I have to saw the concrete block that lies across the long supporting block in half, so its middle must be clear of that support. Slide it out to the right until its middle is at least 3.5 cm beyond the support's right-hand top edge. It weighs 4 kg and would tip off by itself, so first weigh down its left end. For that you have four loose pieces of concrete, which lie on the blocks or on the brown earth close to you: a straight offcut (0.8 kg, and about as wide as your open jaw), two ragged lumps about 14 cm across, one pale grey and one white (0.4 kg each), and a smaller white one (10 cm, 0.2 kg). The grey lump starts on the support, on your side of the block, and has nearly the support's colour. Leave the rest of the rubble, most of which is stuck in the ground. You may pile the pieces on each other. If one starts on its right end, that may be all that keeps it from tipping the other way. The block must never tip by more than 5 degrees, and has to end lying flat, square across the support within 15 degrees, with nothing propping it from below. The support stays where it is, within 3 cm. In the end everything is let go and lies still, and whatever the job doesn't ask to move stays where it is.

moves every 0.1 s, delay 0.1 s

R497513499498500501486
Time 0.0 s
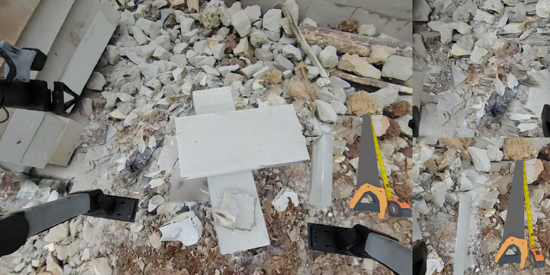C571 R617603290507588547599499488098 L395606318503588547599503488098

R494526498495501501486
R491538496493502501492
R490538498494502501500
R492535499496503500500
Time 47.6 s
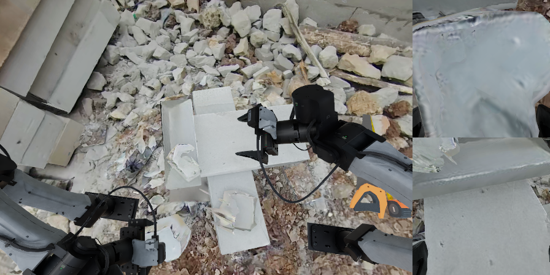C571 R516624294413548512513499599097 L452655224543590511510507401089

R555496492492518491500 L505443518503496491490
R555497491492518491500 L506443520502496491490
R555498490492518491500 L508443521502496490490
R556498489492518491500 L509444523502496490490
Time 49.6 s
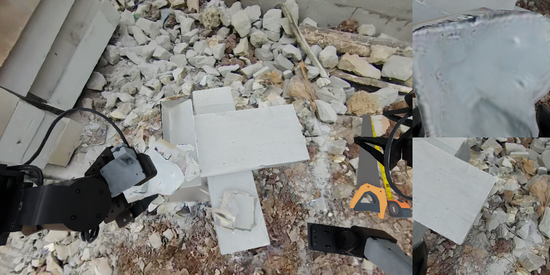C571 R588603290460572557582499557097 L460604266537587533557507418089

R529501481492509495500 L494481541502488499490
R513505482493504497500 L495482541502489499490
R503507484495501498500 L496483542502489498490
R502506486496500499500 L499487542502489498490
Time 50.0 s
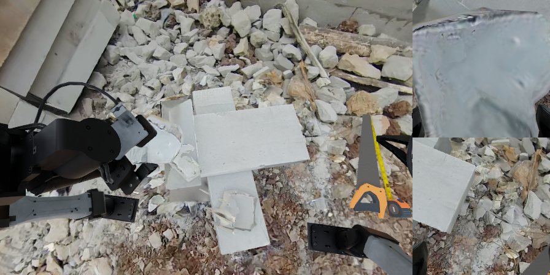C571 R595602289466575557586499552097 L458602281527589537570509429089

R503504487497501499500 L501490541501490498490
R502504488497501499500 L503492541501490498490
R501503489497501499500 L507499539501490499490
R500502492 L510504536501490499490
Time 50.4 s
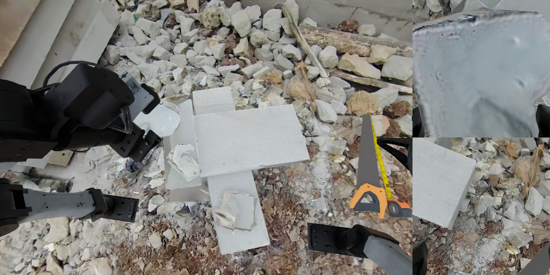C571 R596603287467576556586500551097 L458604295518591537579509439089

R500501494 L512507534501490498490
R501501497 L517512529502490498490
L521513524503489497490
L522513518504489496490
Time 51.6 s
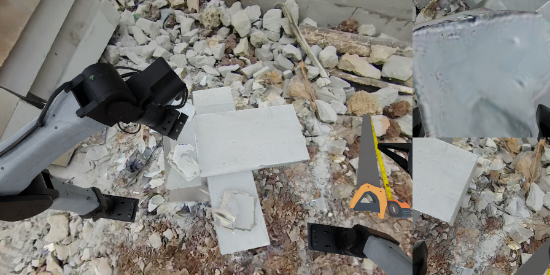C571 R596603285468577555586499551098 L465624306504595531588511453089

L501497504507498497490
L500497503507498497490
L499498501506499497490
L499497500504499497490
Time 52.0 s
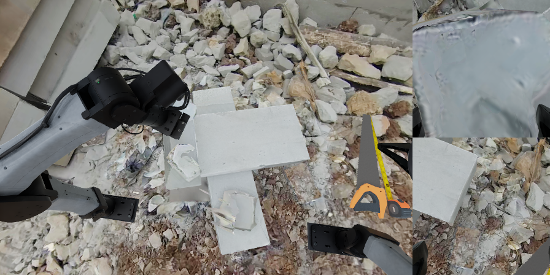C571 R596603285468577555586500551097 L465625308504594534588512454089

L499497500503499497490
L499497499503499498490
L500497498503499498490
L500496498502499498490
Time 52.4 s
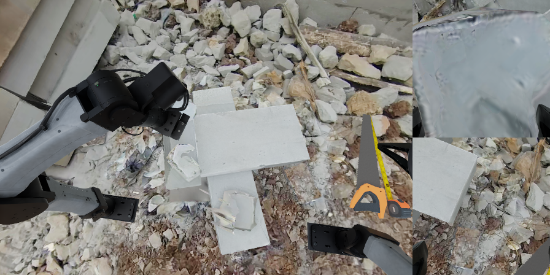C571 R596603285468577555586499551098 L465625308505594535588512454089

L499496499502499498490
L499496499502499498490
L499497499
L499496499
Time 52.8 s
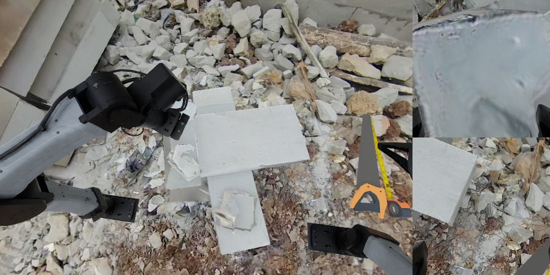C571 R596603286468577555586499551098 L465625308506593536588512455089

L499496499
L499497499
L498497499
L498497499
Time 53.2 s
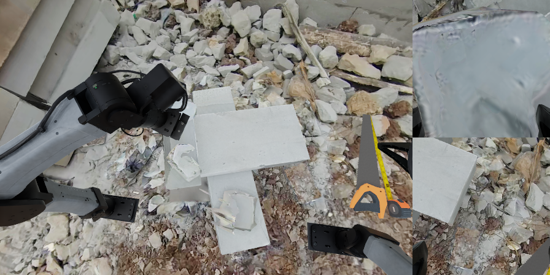C571 R596603286468577555586499551098 L465625308506593536589512455089

L498497499
L499497499
L499497500
L499497500
L500497501
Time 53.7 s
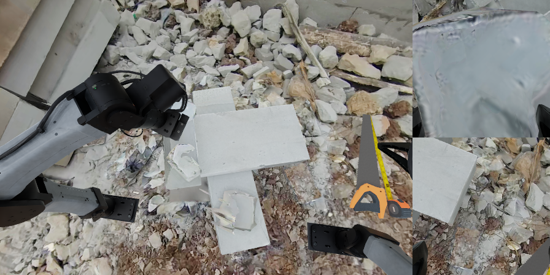C571 R596603286468577555586499551098 L465625307506593536589512455089

L500497501
L501498502
L501498502
L501498502
L501498502
L501498502
L501498501
L501498501
L501499502501500499514
L501500501501500499510
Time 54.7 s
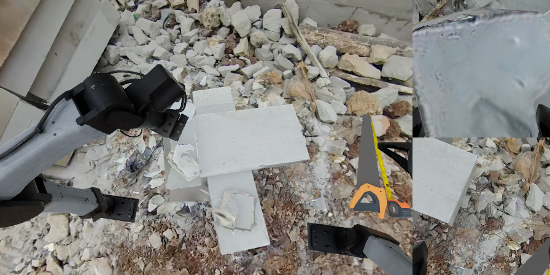C571 R596603286468577555586499551098 L465625307506593536589512455089

L501500501501500499509
L500505498
L500507495496500503500
L500505492494501504500
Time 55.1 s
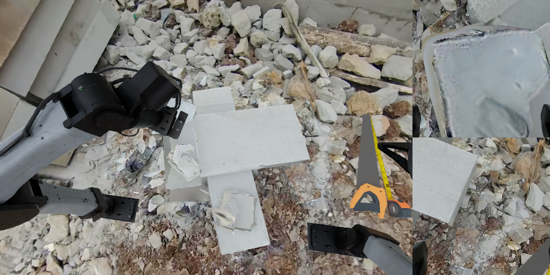C571 R596603286468577555586499551098 L465621309509591541590511457097

L498493487494501504500
L497485482494501505500
L488481477494504503500
L480481475494506500500
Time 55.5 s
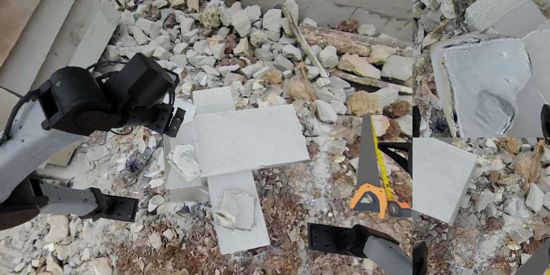C571 R596603286468577555586499551098 L466610306514589544589508455097

L470489476495511497500
L467490476498515491500
L468499477499519488500
L477506480500521486500
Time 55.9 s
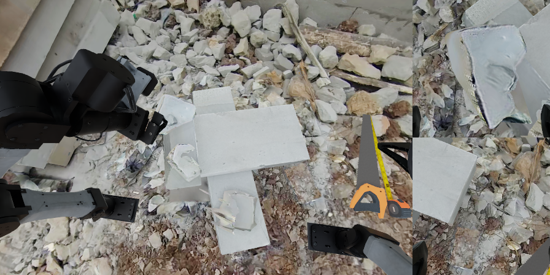C571 R596603286468577555586499551098 L454603299526585545585502447097

L491514483501524485500
L499521485502526485500
L505527487504526484500
L508530489506527482500
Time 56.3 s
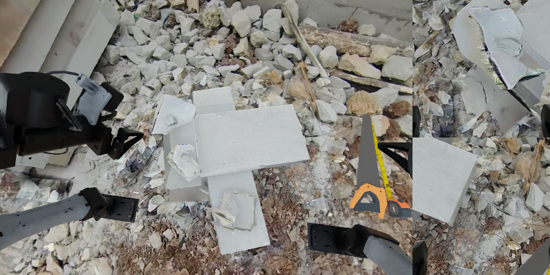C571 R596603286468577555586499551098 L445607294545578544575494434097

L512535493508527482500
L515539496510527481500
L518527498508523485500
L519526499508523485500
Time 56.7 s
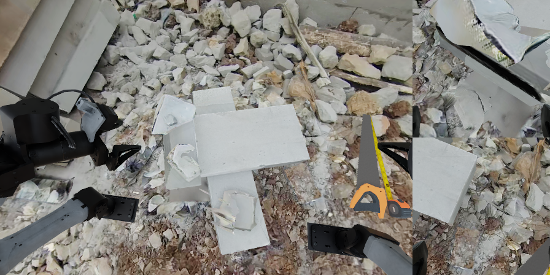C571 R596603286468577555586499551098 L442619292562567541562490422097

L519526501509523485500
L514533500507521486500
L514537498507521486500
L515534499509522484500
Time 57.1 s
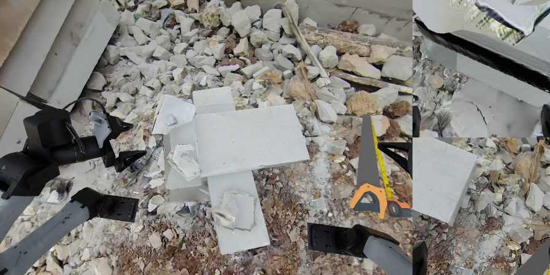C571 R596603286468577555586499551098 L444629294573557537550491414097

L514531499508521484500
L515531499509521484500
L518531499510521483500
L517533498510520483500
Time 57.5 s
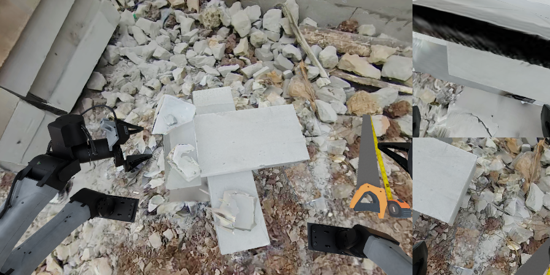C571 R596603286468577555586499551098 L446642295583547530537493407097

L521532495510518484500
L524527494513517484500
L526524492514515484500
L523515491512513486500
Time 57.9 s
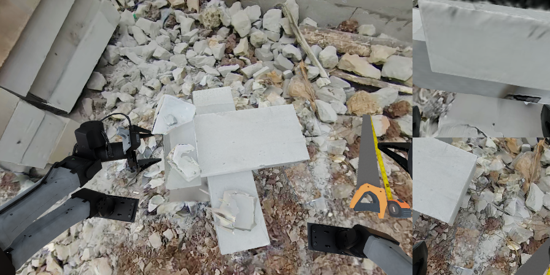C571 R596603286468577555586499551098 L451657295590538522525495403097

L523503491511510487500
L524494491511509487500
L522497488507507489500
L517501488504505492500
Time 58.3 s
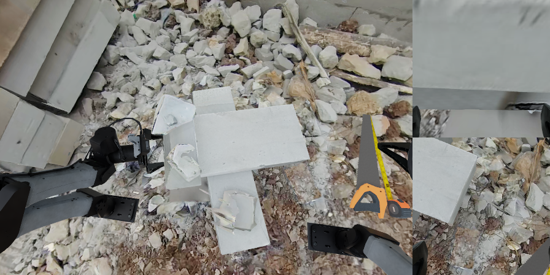C571 R596603286468577555586499551098 L458661294594528518518503402097

L512499490503503494500
L510498492501503495500
L508502491499502497500
L507506491496503498500
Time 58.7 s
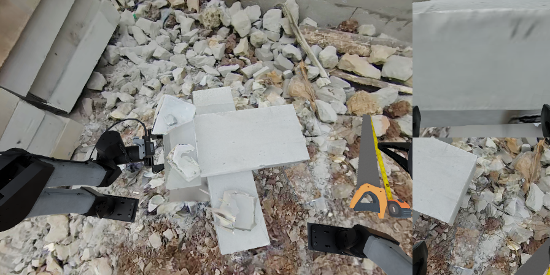C571 R596603286468577555586499551098 L462659294595523519518508402097

L507507491495503499500
L507508492495503500500
L507506492496503500500
L504506492495503500500
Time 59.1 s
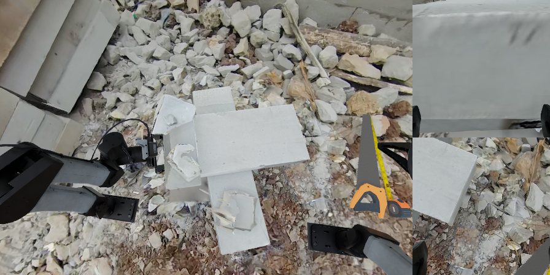C571 R596603286468577555586499551098 L465659294596522519518509402097

L501508492495503500500
L500509491494503500500
L500509490494503500500
L500508490495503501500
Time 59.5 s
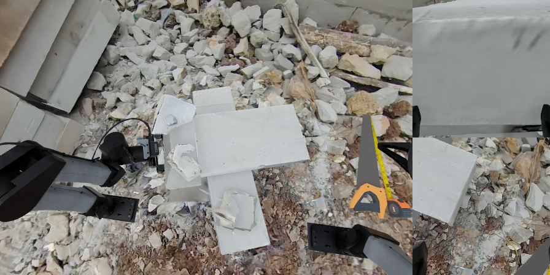C571 R596603286468577555586499551098 L465659294596522520518508402097

L499507490496503501500
L499505491496503501500
L499505492497503501500
L499505494497502501500
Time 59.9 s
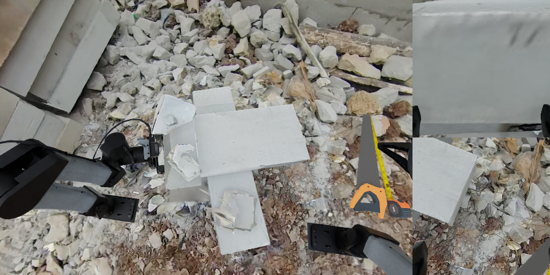C571 R596603286468577555586499551098 L465660293596522518517506402097

L499504495
L499504497
L499503499
hold
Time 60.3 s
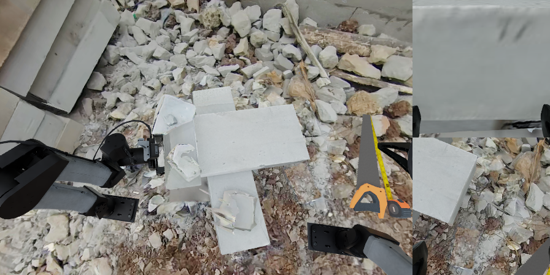C571 R596603286468577555586499551098 L465661292596523516515504401097

hold
hold
hold
hold
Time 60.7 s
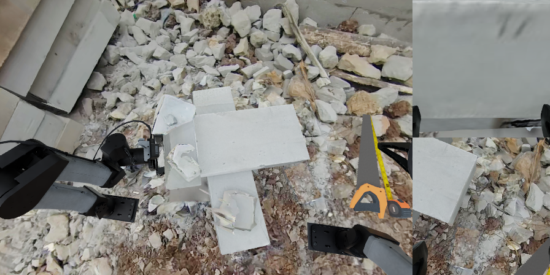C571 R596603286468577555586499551098 L465661292596523516515504401097

L504499502
L508500503
L511499503
L511498506
L512496508502498498500
L513496508502498498500
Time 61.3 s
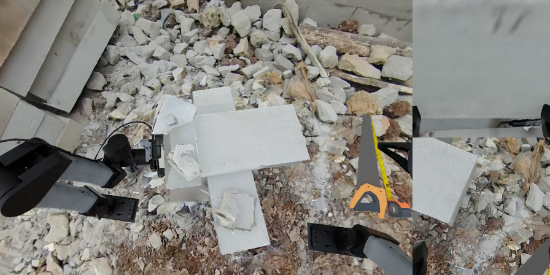C571 R596603286468577555586499551098 L466662291596524515515503401097

L515495508502498498500
L516495508502498499500
L517495508503498499500
L517494510503498499500
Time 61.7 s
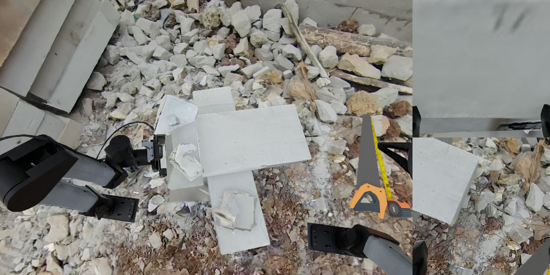C571 R596603286468577555586499551098 L468662291596524516516502401097

L517494510503498499500
L517494511503498498500
L518494511503499498500
L519493511504499498500
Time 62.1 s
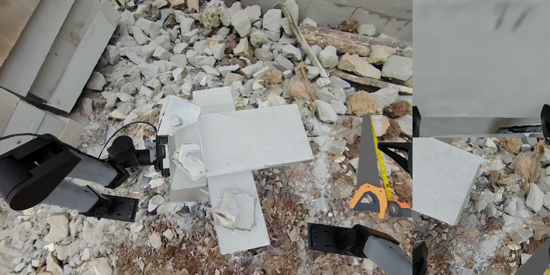C571 R596603286468577555586499551098 L470663291596524516516501401097

L519493511504498498500
L519492511504498498500
L518492511504498498500
L518492512504498498500
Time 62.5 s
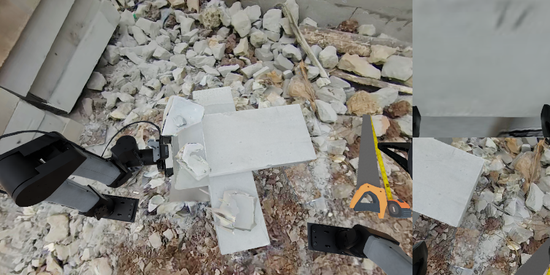C571 R596603286468577555586499551098 L472663291596525515516501401097

L519492512504498498500
L519492512504497498500
L520492512504497498500
L519492512504497498500
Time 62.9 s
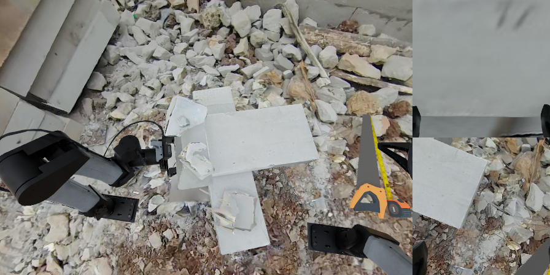C571 R596603286468577555586499551098 L475664291596525516516501401097

L519491513504497498500
L519491513504497497500
L519491513504497497500
L520491513505497497500
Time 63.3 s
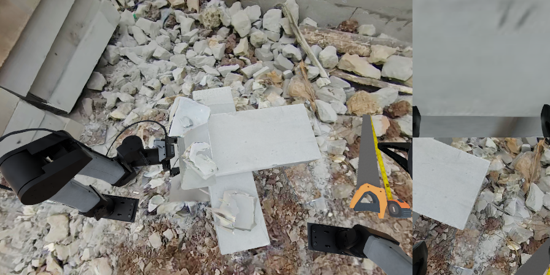C571 R596603286468577555586499551098 L477664292595525516516501401097

L520490514505497497500
L520490514505497497500
L520490514505496497500
L520490514505496497500
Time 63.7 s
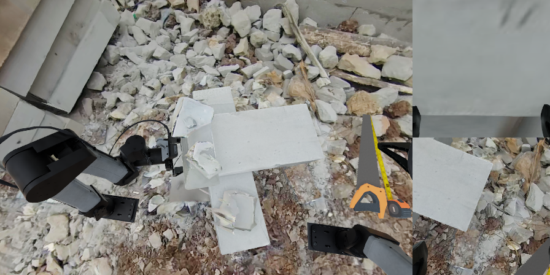C571 R596603286468577555586499551098 L479664292595525515516501401097

L520490514505496497500
L520489514505496497500
L518489514505496497500
L516489514505496497500
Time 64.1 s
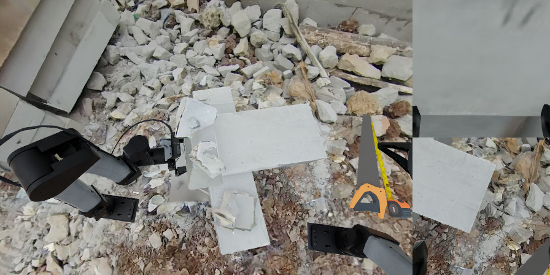C571 R596603286468577555586499551098 L481665292595526516516501401097

L514489514505496497500
L513489514505496497500
L513489514505496497500
L513489514505496497500
L513489514505496497500
L513489514505496497500
L514489514505496497500
L515489514505496497500
L516489514505496497500
L518489515505496497500
L518489515505496497500
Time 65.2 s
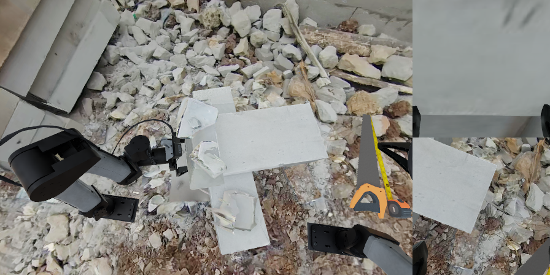C571 R596603286468577555586499551098 L481665292595526516516501401097

L518489515505496497500
L516489514505496497500
L514488514505496497500
L514488514505496496500
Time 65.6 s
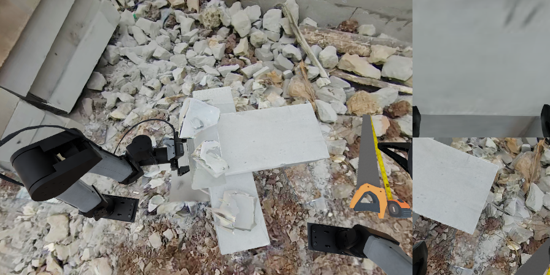C571 R596603286468577555586499551098 L482665292595526516516501401097

L514488514505496496500
L514488514505497497500
L514488514505496497500
L513488514505496497500
L513488513506496497500
L513488514506496497500
L508489512505497497500
L504489510505497497500
L495491506504498498500
L486492503503498498500
L478493499502499500500
L473493495502500502500
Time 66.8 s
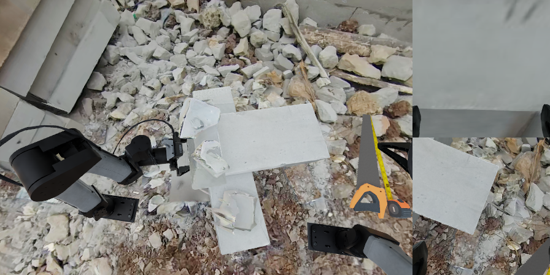C571 R596603286468577555586499551098 L479666292595528517518499402097

L472487496501501506500
L471485496500502510500
L478491497499502510500
L479498496496502516500
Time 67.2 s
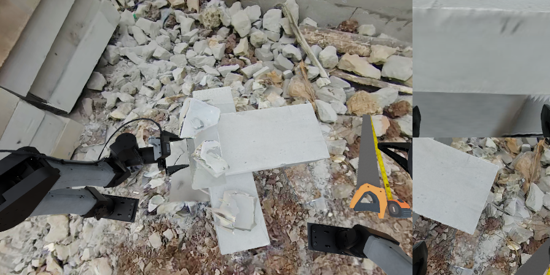C571 R596603286468577555586499551098 L471656292594528519519504402097

L479502497492502522500
L476491502493501525500
L474486501494501526500
L478502496493501522500
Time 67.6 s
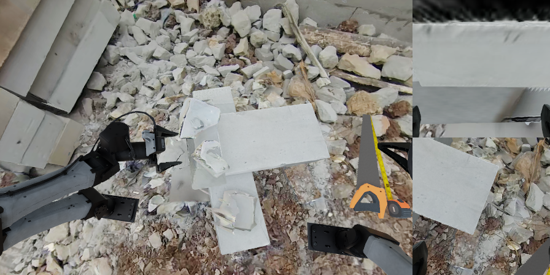C571 R596603286468577555586499551098 L467650294588543518517505402097

L481516491492500518500
L486520491493500512500
L491510497497499507500
L496501502501499503500
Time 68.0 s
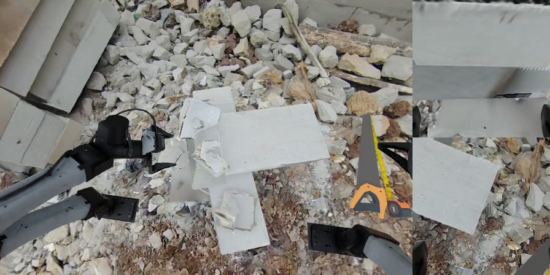C571 R596603286468577555586499551098 L463654291582556512515498401097

L498498505503499502500
L499496506503499500500
L500494506503499499500
L501494504
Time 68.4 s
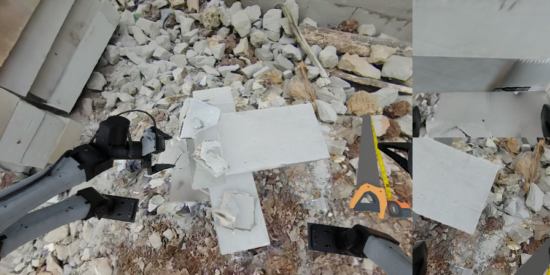C571 R596603286468577555586499551098 L461655291580558513516499401097

L502494503
L502496502
L502497501
L501498500
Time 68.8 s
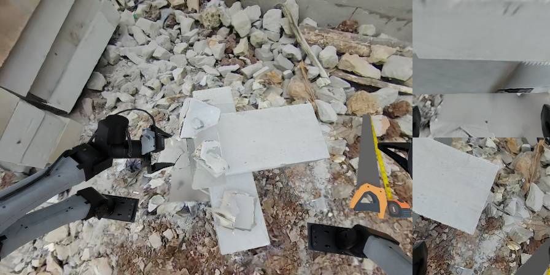C571 R596603286468577555586499551098 L462654292580558513517500401097

hold
hold
hold
hold
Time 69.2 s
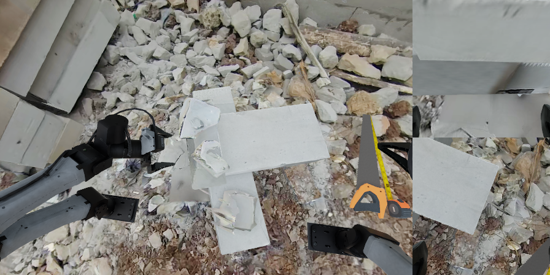C571 R596603286468577555586499551098 L462654292581557514517501401097

hold
hold
hold
hold
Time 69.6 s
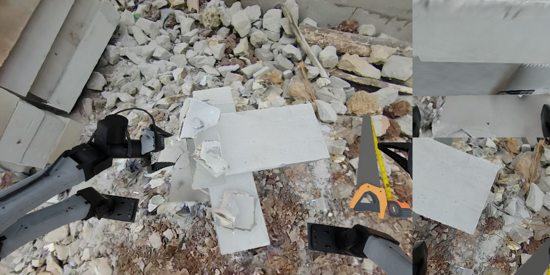C571 R596603286468577555586499551098 L462653292581557514517501401097

hold
hold
hold
hold
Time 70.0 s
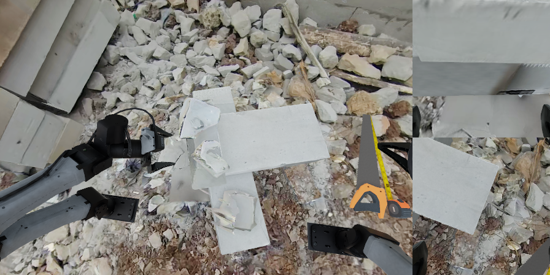C571 R596603286468577555586499551098 L462653292581557514517501401097

hold
hold
hold
hold
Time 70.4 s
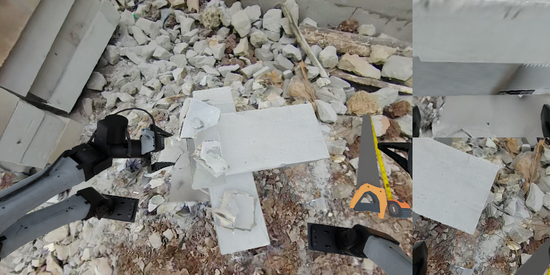C571 R596603286468577555586499551098 L462653292581557514517501401097

hold
hold
hold
hold
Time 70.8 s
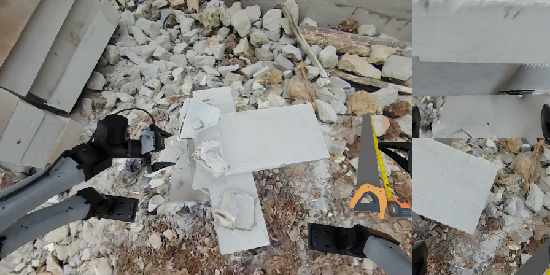C571 R596603286468577555586499551098 L462653292581557514517501401097

done
